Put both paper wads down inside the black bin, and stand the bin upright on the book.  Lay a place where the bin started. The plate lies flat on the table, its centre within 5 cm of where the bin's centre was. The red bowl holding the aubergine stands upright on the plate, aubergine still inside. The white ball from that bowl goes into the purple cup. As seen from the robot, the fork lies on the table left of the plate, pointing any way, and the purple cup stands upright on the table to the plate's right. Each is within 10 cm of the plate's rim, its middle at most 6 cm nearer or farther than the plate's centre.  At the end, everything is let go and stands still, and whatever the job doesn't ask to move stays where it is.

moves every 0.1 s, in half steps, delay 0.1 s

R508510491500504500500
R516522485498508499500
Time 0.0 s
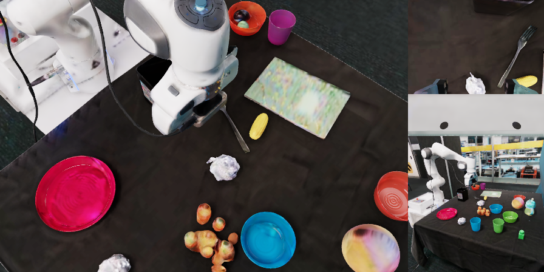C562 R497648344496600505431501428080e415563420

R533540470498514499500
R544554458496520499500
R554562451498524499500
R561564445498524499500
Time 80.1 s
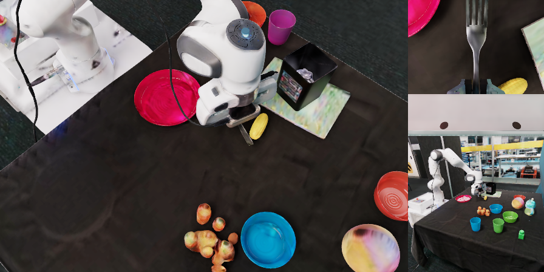C562 R521681361502600500410501457011e434568413

R494480502
R494480502
R496480501
R498484501
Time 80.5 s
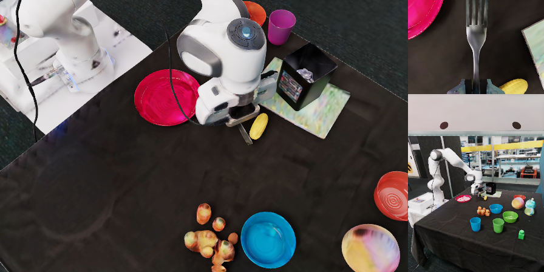C562 R521680361500600500410501457011e433568413

R498490499
hold
hold
hold
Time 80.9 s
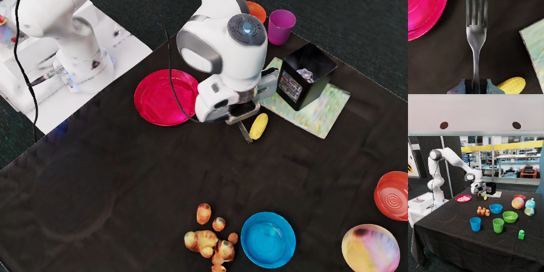C562 R520678361500600501410500457011e432567413

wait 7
R496504514500496500500
R489506528500492500500
R482506551500486500500
R476504574498482501500
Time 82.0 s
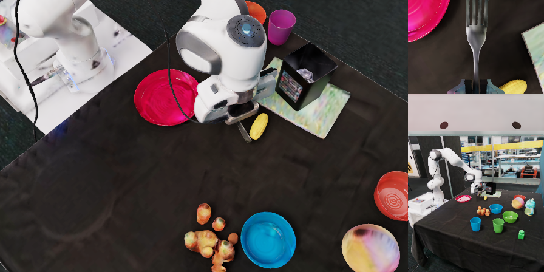C562 R519679362499600501411500455011e432567414

R469498588498480499500
R465492595496480495500
R461490595496478493500
R458490593496478493500
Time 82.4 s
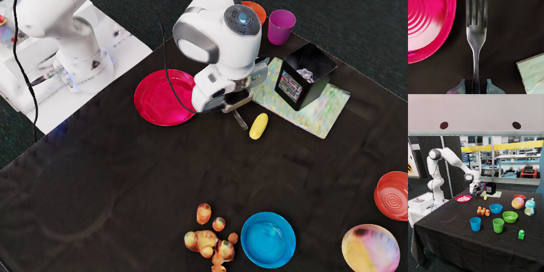C562 R516681373497600502415499447011e429566417

R458492593496478493500
R458494593496480493500
R460496593496480493500
R460498591496480495500
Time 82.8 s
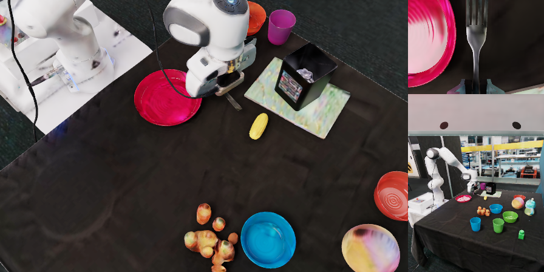C562 R511681386497600502422499438011e422564422

R461504588498480494500
R463508581498480492500
R472506562498486492500
R479514550498488492500
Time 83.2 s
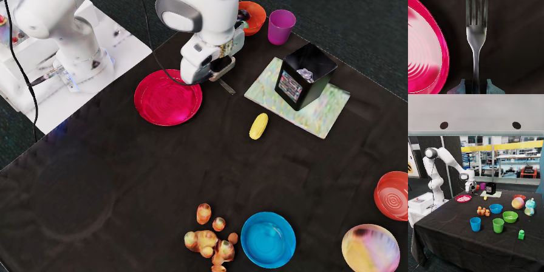C562 R506683398496600501429498430011e417563426

R484516538500492492500
R487520533500494492500
R490520530500494494500
R493516527500496494500
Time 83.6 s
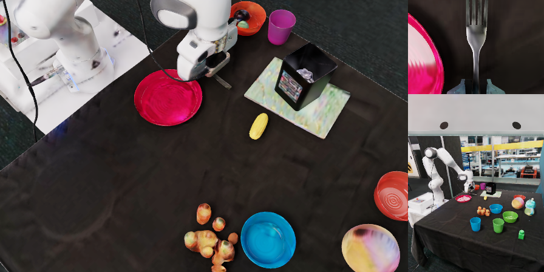C562 R503686403497600500432498427011e416563427

R498514521500498494500
R501516516500500494500
R504518513500500494500
R504522513
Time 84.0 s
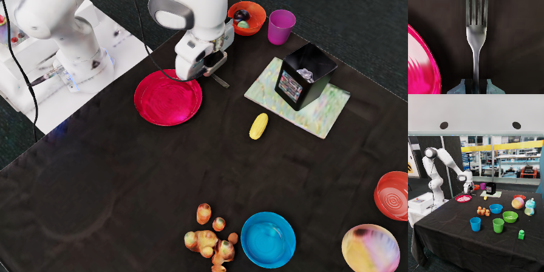C562 R502688404497600500433498425011e416563427

R506520513
R507516510
R507510510
R507506510
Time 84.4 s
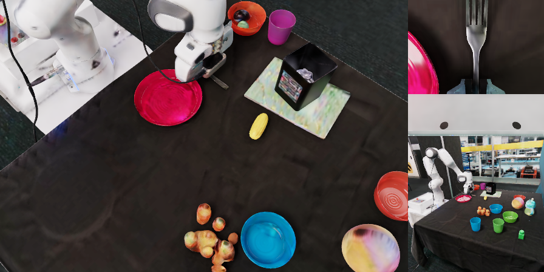C562 R502690405498600500434498425011e418563426

R507504510
R509504508
R507504508
R504502507501502498514
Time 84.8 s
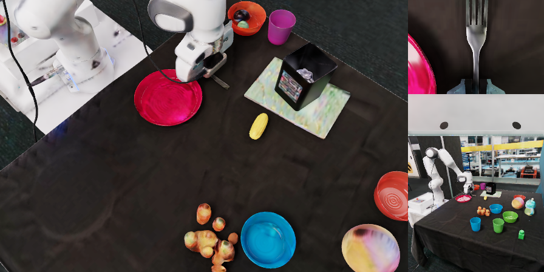C562 R502691405499600500434499425011e418563426

R502502506502504499513
R501500504502502499508
hold
hold
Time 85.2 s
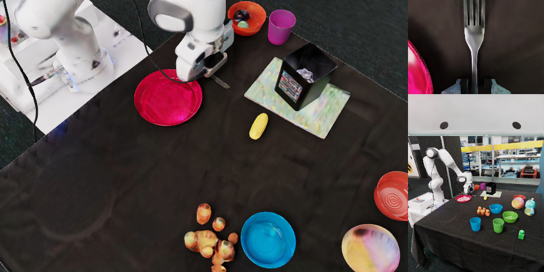C562 R503691406500600500433500425023e418563426

hold
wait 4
R504486501500500500505
R507470504500500500505
R529452513502498499500
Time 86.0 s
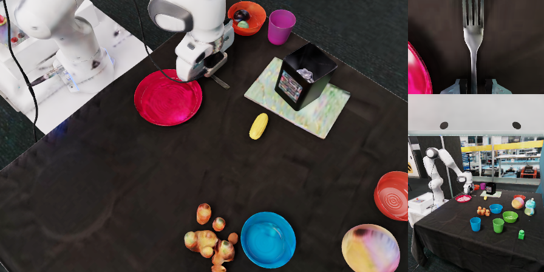C562 R503691406500600500433500426026e418563427

R545434520502494499500
R560428528504494499500
R570430532504492499500
R572438533504492501500
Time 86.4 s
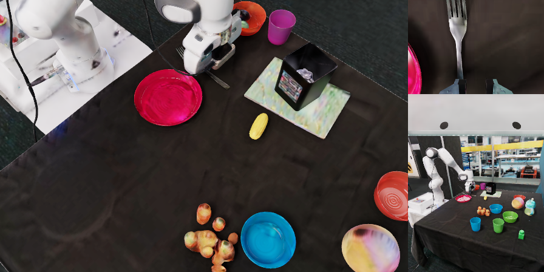C562 R510685409502600501435503424027e417563427

R577444534504492501500
R578452533505492503500
R583458534505492503500
R587462533506494505500
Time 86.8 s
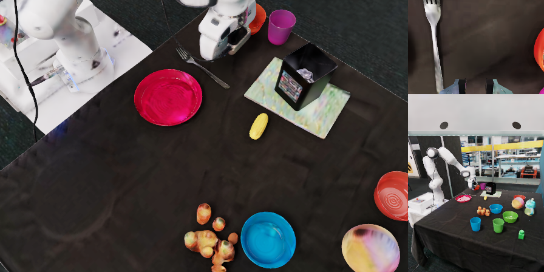C562 R520676415505600503438505422027e419563428

R589464533506494505500
R589462533506494505500
R589462533505494503500
R589462533505496503500
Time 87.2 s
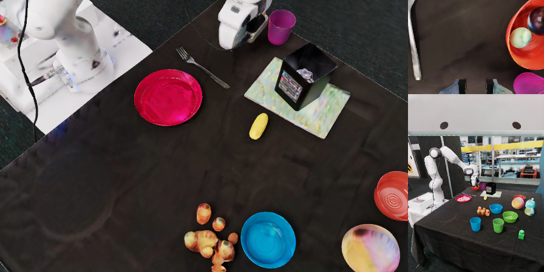C562 R531671421506600505442508419027e425564427

R584466530505496503500
R566474520504498505500
R559482516504498505500
R551486512504498505500
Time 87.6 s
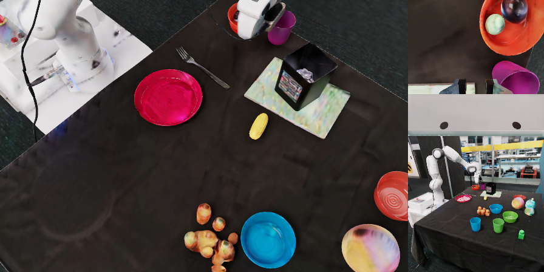C562 R542667426507599507444510418027e431566426

R545488512
R541488511
R534488509501498504500
R526490503
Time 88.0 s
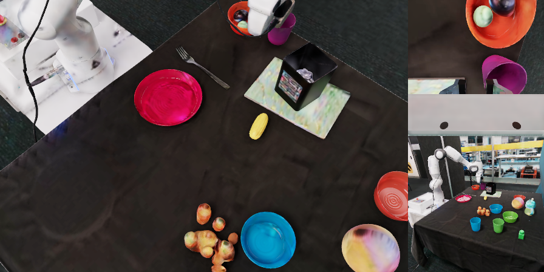C562 R548666428507599509445512417027e435567425

R521496500
R518500499501498504500
R518504499
R518506499501496504500
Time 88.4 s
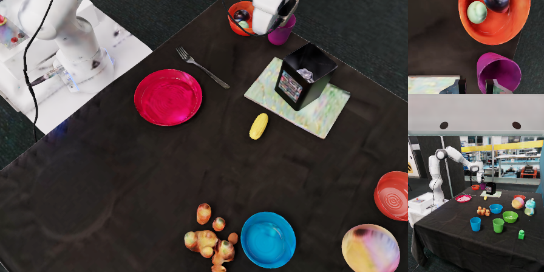C562 R550666429508599510446512417027e437568425

R516504499
R513500496
R511496495
R508494493
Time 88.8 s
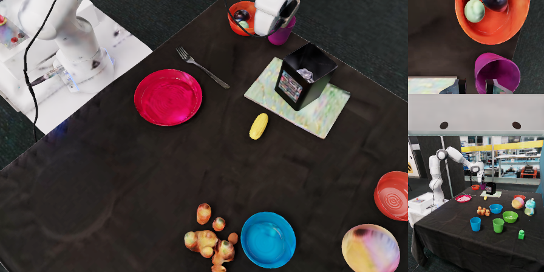C562 R551667430507599510446512417027e439569425

R508492493
R507492494
R507494494
R502496493
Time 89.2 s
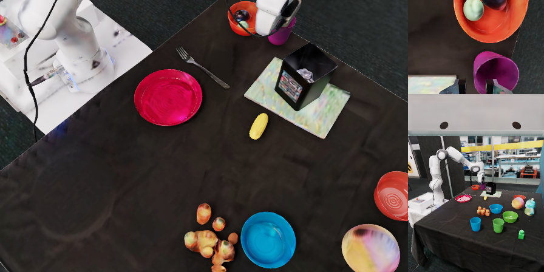C562 R552667430507599511447513416027e439569425

R500498494
R500500494
R498500494
R498500494
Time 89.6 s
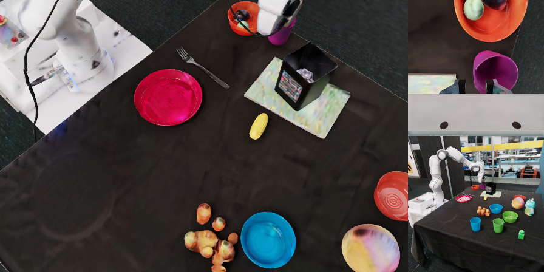C562 R553666430506599511447512416027e440569424

R499500496
hold
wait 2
R498514501
R499528502
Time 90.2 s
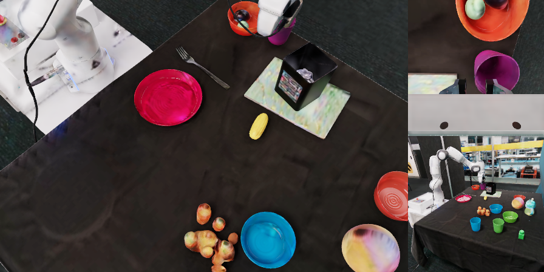C562 R553667429506599511447512416027e440569424

R501540504
R502550506
R504548507
R504544507
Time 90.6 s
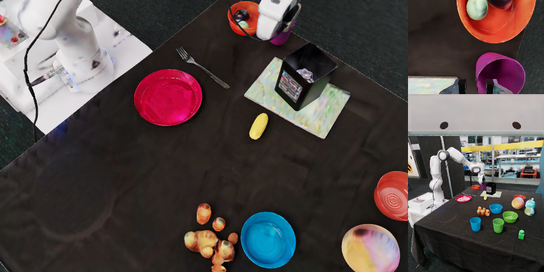C562 R553671429504599511447511416027e442570424

R503536510
R501530510
R501520510500500494495
R498512509498502494495
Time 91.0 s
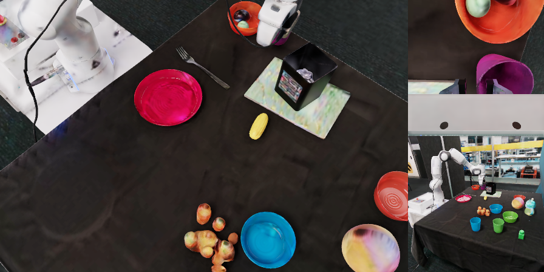C562 R553676429503599511448511416026e445572423

R498508509498502494492
R498504507498502494492
R498504509498502494492
R496504507498502494493
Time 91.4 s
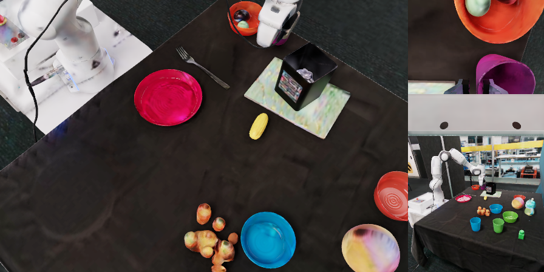C562 R553677429504599511448511415016e446572423

R496504507499502496494
R495502506499502498495
R496498501499502498495
R496496499500502500495
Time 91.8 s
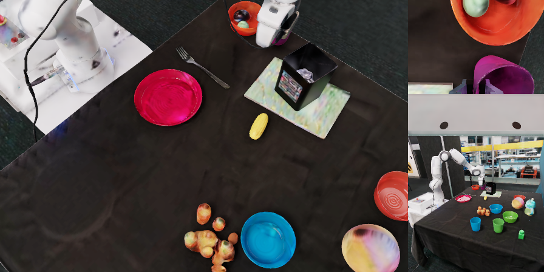C562 R553678430506599511448512415005e446572423

R496494499
R496494499
R498494499
R498480499500500500506
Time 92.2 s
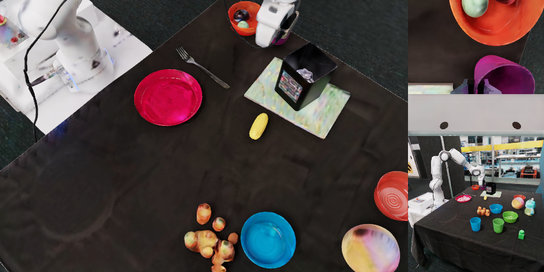C562 R553678431506599510447512416004e445572423

R498468499
R498444499
R496424499
R496424499
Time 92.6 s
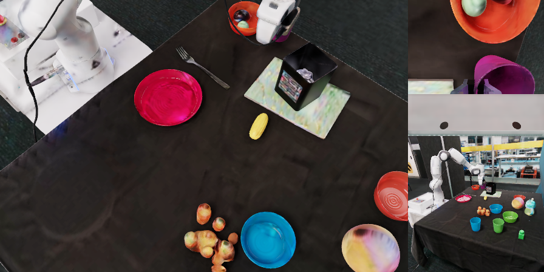C562 R553674430508599510448512416004e443571424

R498430501
R501454502
R502476501
R504492501504500505500
